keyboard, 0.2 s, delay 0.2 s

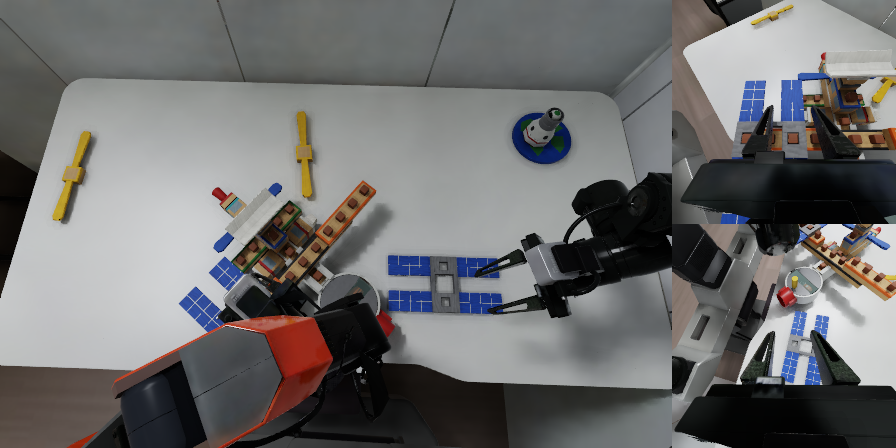R 215 536 82, -79 59 -18, -21 3 98, 45. L -138 578 87, -68 48 56, 65 2 76, 49. Camera 690, 0 95 32, 100 0 0

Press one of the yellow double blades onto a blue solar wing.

R> x1 L> d14 r25 w45 k2 e6 l2 x13
